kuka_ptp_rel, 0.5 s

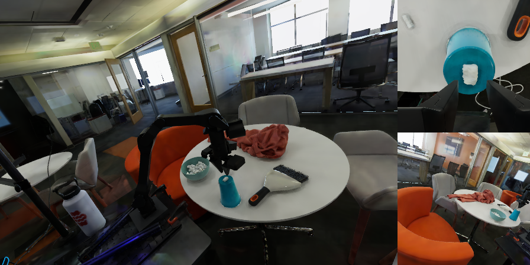R joints -40 116 105 -80 0 -40, 295 -242 160, -1 2 -100, 1 -100 -2, 26. Camera -70 -669 589, 53 76 -38, 73 -63 -25

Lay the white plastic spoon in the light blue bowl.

PTP_REL {A1 0.00, A2 0.69, A3 5.58, A4 -4.90, A5 0.00, A6 0.00}
GRIP(25.7)
